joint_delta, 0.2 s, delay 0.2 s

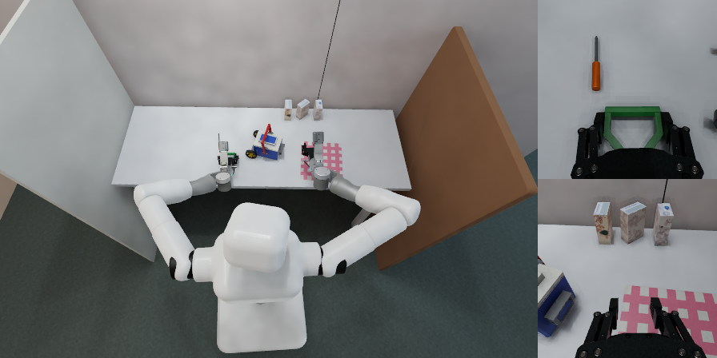R joints 104 63 -127 -113 104 -8 -44, 570 -245 141, 91 3 -42, 4 -100 0, 38. L joints -83 33 117 -92 -111 -14 50, 597 147 19, 86 2 -51, 2 -100 0, 64. Camera -180 -25 1245, 46 -2 -89, -3 -100 1

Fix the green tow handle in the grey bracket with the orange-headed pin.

R500500500500500500500501 L469576527454577557332459
